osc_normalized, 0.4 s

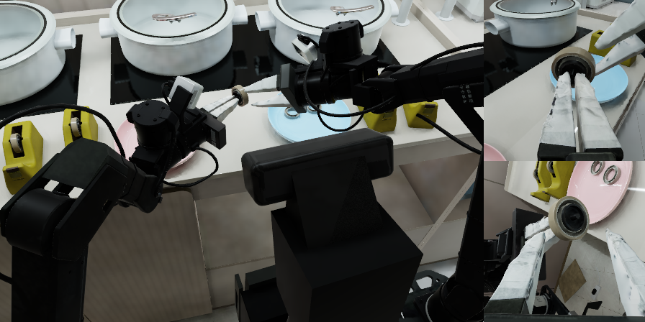R 404 -81 182, 48 80 -35, 21 -50 -84, 55. L 408 -34 174, 55 -84 0, -84 -55 0, 4. Camera -124 101 658, 61 -18 -77, -28 -96 0

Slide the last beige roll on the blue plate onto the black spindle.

[-0.047, -0.023, 0.047, -0.390, -0.177, -0.025, 0.45, 0.000, 0.000, 0.000, 0.000, 0.000, 0.000, 1.00]
